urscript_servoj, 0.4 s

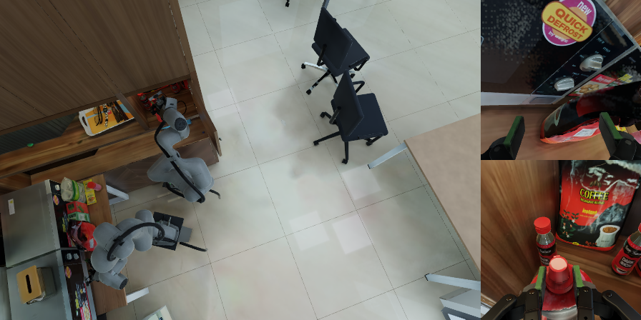R joints -28 -88 -27 -137 -19 115 -11, 57 -523 663, 72 -52 -47, -59 -81 0, 36. L joints 18 -2 49 -156 -96 117 111, 350 519 186, 93 -10 -34, 16 -73 66, 91. Camera -619 173 2121, 6 -29 -95, -98 -21 0
servoj([-0.4879, -1.5310, -0.4638, -2.3864, -0.3339, 2.0079, -0.1958]) # right
rq_move(153) # right
servoj([0.3184, -0.0310, 0.8534, -2.7305, -1.6781, 2.0349, 1.9365]) # left
rq_move(0) # left

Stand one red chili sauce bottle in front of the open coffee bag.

servoj([-0.4488, -1.6251, -0.4384, -2.3559, -0.1401, 1.8163, -0.3519]) # right
rq_move(254) # right
